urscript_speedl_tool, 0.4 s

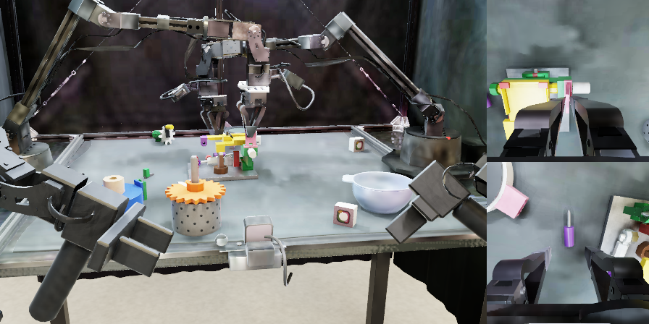R -72 299 1217, 5 99 -16, 29 -16 -94, 41. L 14 255 1038, -1 100 -1, 15 -1 -99, 3. Camera 369, 0 30 95, 100 0 0

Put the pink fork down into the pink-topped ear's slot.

speedl(in_tool([0.000, 0.000, 0.000, 0.00, 0.00, 0.00]), a=5) # right
rq_move(82) # right
speedl(in_tool([0.002, -0.001, 0.011, 0.00, 0.00, 0.00]), a=5) # left
rq_move(255) # left
